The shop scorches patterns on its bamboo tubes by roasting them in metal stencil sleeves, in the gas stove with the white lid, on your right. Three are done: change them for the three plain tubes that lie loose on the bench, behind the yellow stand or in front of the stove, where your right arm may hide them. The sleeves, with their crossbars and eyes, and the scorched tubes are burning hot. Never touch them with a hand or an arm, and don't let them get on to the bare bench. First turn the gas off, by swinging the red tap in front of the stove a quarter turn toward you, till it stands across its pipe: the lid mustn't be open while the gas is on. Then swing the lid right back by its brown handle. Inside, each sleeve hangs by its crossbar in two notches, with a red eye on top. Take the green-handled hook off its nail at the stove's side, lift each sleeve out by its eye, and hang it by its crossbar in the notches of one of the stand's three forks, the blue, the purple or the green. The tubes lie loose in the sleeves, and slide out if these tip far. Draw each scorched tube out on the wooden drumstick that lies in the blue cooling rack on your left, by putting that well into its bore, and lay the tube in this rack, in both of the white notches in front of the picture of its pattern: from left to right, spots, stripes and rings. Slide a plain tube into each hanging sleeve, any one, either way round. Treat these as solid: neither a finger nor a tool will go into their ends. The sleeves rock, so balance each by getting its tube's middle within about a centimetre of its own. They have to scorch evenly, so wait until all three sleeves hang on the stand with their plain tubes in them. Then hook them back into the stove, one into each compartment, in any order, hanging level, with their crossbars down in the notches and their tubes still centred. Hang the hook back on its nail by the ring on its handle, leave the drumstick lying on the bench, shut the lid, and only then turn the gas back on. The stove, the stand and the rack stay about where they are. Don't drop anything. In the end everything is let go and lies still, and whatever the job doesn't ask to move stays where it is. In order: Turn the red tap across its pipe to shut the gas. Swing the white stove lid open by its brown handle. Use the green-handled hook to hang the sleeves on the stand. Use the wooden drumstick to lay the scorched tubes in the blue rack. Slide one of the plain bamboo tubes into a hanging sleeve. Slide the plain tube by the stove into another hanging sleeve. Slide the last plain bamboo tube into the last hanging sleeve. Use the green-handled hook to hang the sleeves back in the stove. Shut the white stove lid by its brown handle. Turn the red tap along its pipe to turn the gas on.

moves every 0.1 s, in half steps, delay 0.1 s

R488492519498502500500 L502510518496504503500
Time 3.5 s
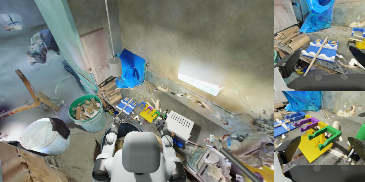C549 R563796411487531594599498514101e579785251 L460788416517525595598502482100e435784257

R477484537496504499500 L503518534493508504500
R450462574494504499492e504520597 L504534571484514510487e442500596
R433452600491506498492e495520636 L508550598478520513487e430494635
R421438614493506497489 L505550615479522515480
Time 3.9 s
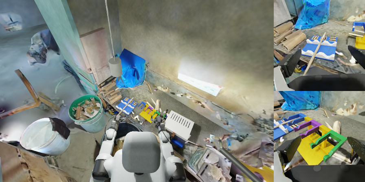C549 R556791424493537593600497509094e579786267 L462795429525536590596504472090e428783272

R419442615491508498493 L506556617477522515486
R421444614489506496490e619436710 L504556618475522515481
R426446615487502488493e600408718 L502558618475522515487
R422444618486498482487e553384716 L499552606478520513485
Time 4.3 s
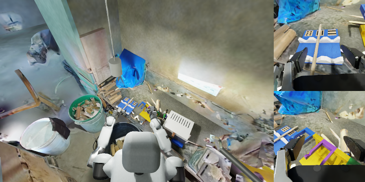C549 R540782446498546589600498503083e586777303 L465807452535554577589507454068e422777302

R424442616488496480490 L497548593480516512490
R445458591486488472483 L495534564486510509492
R455470568483478467488e542320636 L499520543491506506500e503458563
R493486528488470460484e570312592 L500514518495502503500e496476531
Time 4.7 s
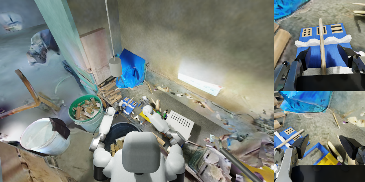C549 R525775463497557582598484515064e595750335 L466814466538564567584507446057e422768323

R513498495489462457490 L495506505
R531520461487456458487 L494504499
R531518443488454460491
R546520425488454462487e560352484
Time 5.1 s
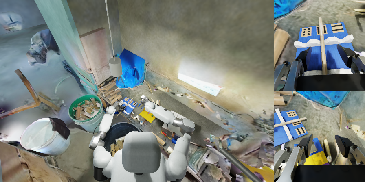C549 R528778456489567574580462546049e609717343 L466814466538565567584507446057e421766325

R548518417488454464491
R561520408486454464488
R559522398483454465492e540400457
R568518394483454467488e535402452
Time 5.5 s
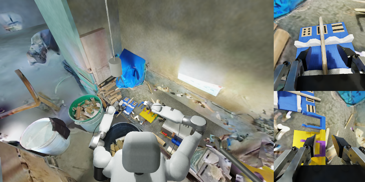C549 R539783437484578561547452574035e620695336 L465814466537565567584507446057e421765325

R569516390485454466491
R576518384483456469488 Le490492502
R570518382482456471492 Le488492502
R576516384484458471488e521436443
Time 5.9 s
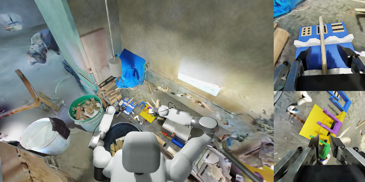C549 R553787413485588545507455589021e626679325 L465815466537565566584507446057e420765325

R573516381484458471492e517442443 L502496502
R575516380482458471491 L502496502
R572516381482458473494 L500496502
R565526397487456468495 L502496502
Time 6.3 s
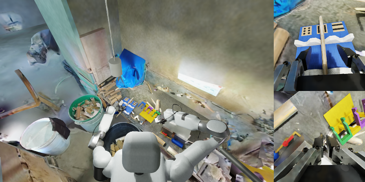C549 R569790389493595530469469590008e629669316 L465815466537565566584507446057e420765326

R555536409489456466500 L502496502
R537548433494456462495e473482528 L502496502
R526558458500458459500e455490558 L502496502
R510570469502458459500 L502496502e491490504
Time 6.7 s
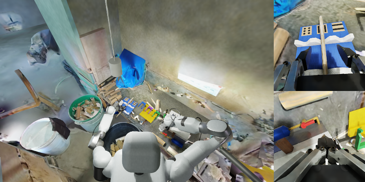C549 R579799377511595529436485575000e623665320 L465815466537565566584507446057e419764326

R506574480504458458500 Le489490504
R522576498498470462500
R537578513490482463500
R540554526492492473500
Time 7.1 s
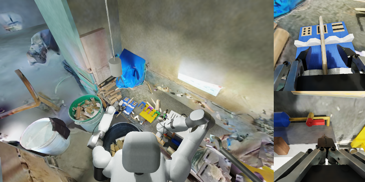C549 R583813377531589533419507558000e608667337 L465815466537565566584507446057e418763326

R530534527496498482500
R519516514498500492500
R505506505
hold
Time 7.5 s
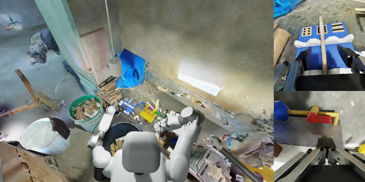C549 R586817380536588531419513557000e601672345 L465815466537565566584507446057e418763326

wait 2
R504514497
R505526495
R507534493
R507536493
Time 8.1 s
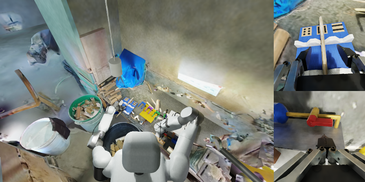C549 R587822380536588531419513557000e600675346 L465814466537565566584507446057e418763326

R492524491
R478512490
R472502485
R479502476
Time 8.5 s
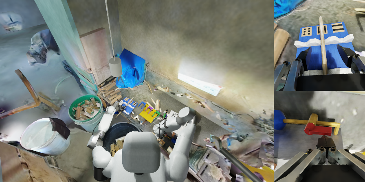C549 R584825378537587532419513557000e599678348 L465814466537565566584507446057e418763326

R486502464
R493504458
R504504458
R512504459
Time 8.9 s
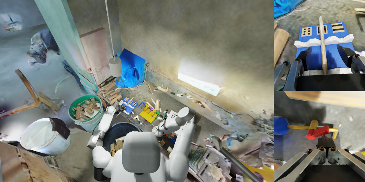C549 R583824373536587533419512557000e599678348 L465814466537565566584507446057e418763326

R517504464e523508491
R517502472e522508489
R510502480
R505502487
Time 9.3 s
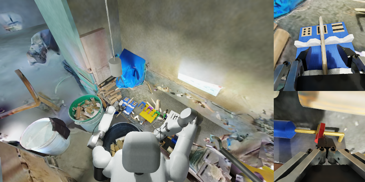C549 R585825369536588532419513557000e602679347 L465814466537565566584507446057e418763326

R504502491
R505502493
R505502493
R503502493
R503502493
R503502493
R503500495
R503500495
R501500496
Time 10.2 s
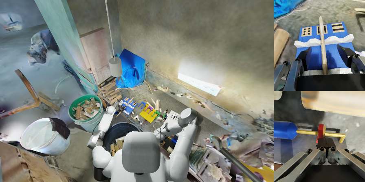C549 R585825368536588532419513557000e603678346 L465814466537565567584507446057e418763326

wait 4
R498484502500498498500
R493468507
R495440495503500505514
R495420485507500513512
R512410467508498517527
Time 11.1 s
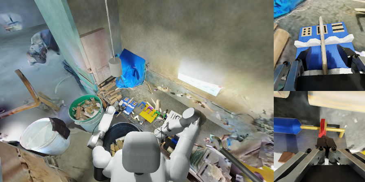C549 R585814366534588532419510557010e608670337 L465814466537565567584507446057e418763326

R522406459508498519520e604426358
R547428460505500513522e593448358
R563454471504500507513
R556474486502502502510
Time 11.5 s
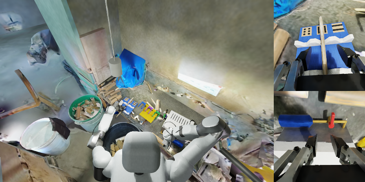C549 R594801357525590535417501556038e623659316 L465814466537565567584507446057e418763326

R538484494
R515492503e518502470
R503496505e515508483
R497496507
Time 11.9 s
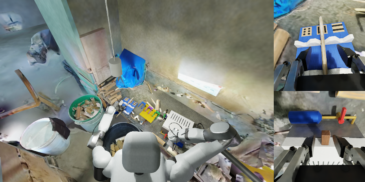C549 R599799356526590534418501558042e627657307 L465814466537565567584507446057e418763326

R498496509
R498496509
R497498507
R497498507
R497498507
R498496509
R498496509
R499498506
R499498506
R499498506
R499498506
R499498506
R499498504
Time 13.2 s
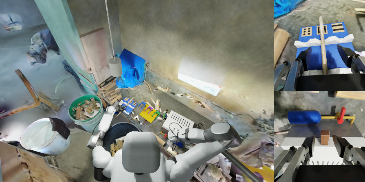C549 R599799356525590535418501557042e628658307 L465814466537565567584507446057e418763326

hold
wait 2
R504516509
R510534516
R516550519500502500496
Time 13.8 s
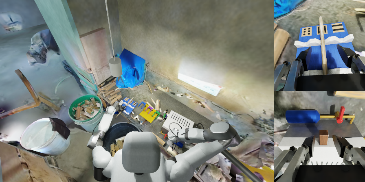C549 R600802358525590536418500557042e628660309 L465814466537565567584507446057e418763326

R517558523e514554530
R516552519500502500495e517552521
R513542514
R506522509500500500489
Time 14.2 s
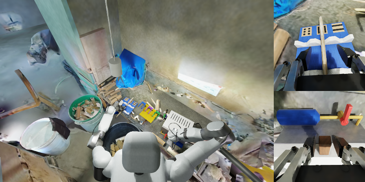C549 R602812362525590536418500558037e630668314 L465814466537565567584507446057e418763326

R503508504500500500489
R500500500500500500489
R502500500500500500489
R502500500500500500489
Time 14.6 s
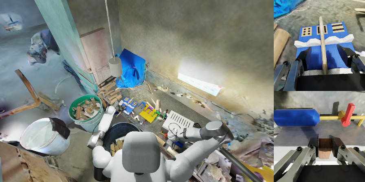C549 R602813363525590536418500557024e630669315 L465814466537565567584507446057e418763326

R502500500500500500489
R502500500500500500494
R502500500500500500494
R502500500500500500494
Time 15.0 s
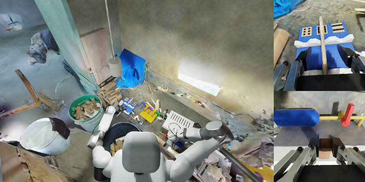C549 R602813363525590536418500557024e630669314 L465814466537565567584507446057e418763326

R502500500500500500504
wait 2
R502488502
R502474502
R507444507
R510422510
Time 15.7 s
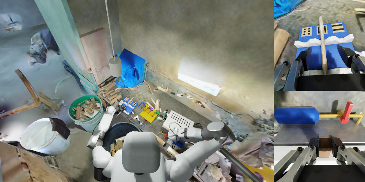C549 R603807363524590536418499557024e630665310 L465814466537565567584507446057e418763326

R514412518
R517412521502502498500e510468429
R522412528e512478430
R525414532
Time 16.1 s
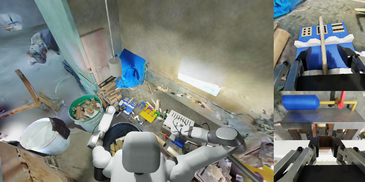C549 R606790368525590536418500557024e631657297 L465814466537565567584507446057e418763326

R528418537
R533418542504500497500
R539420549
R541422553e503498475
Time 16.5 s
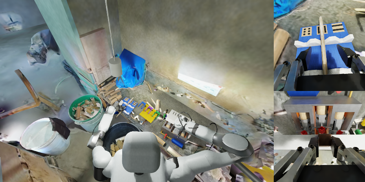C549 R611774375524590536418499557025e631653288 L465814466537565567584507446057e418763326

R547426560503502495500e505504487
R548430564504504497500
R553434569505504497500
R558436574505502497500
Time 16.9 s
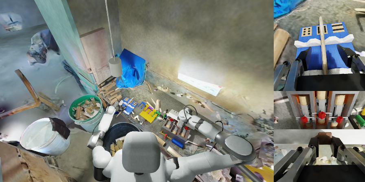C549 R618761386525589537418500557024e631652287 L465814466537565567584507446057e418763326

R558446574
R558452576
R558460574
R560466573503502495500
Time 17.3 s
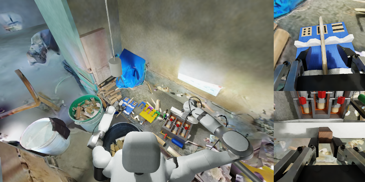C549 R628752400525589538418499557025e628650292 L465814466537565567584507446057e418763326

R560474575
R560480575
R562488575e490518559
R562494575e488524562
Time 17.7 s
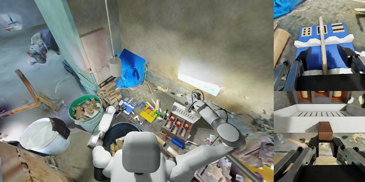C549 R639747416526588539417500556024e625651303 L465814466537565567584507446057e418763326

R562502575
R562508575
R556514564502504498500
R550518555
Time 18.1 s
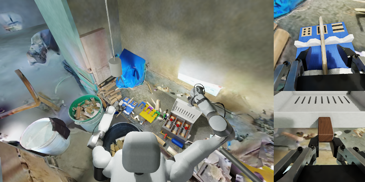C549 R650747431527588540418499557024e621656315 L465814466537565567584507446057e418763326

R542520546
R539520539
R530516527
R522512518
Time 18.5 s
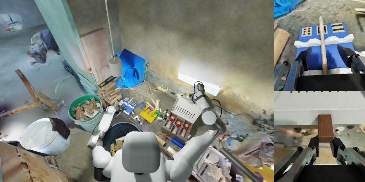C549 R656750440527587540418499557024e618661324 L465814466537565567584507446057e418763326

R516510507
R510506500
R507504494
R507504494
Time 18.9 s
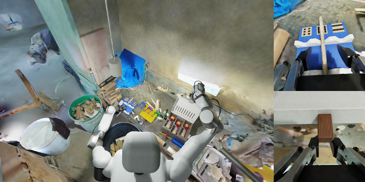C549 R657750441527587540418499558024e617663326 L465814466537565567584507446057e418763326

R507504494
R507504494
R507504494
R507504494
R505504495
R505504495
R505504495
R505504495
R505504495
R505504495500500498520
R505504495500500498520
R501504496498500500515
R493502504
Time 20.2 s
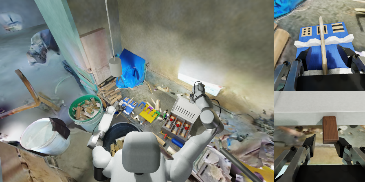C549 R659751440529587539418501558043e618663326 L465814466537565567584507446057e418763326

R491500506
R491500506
R491500504
R483478495
R477456486
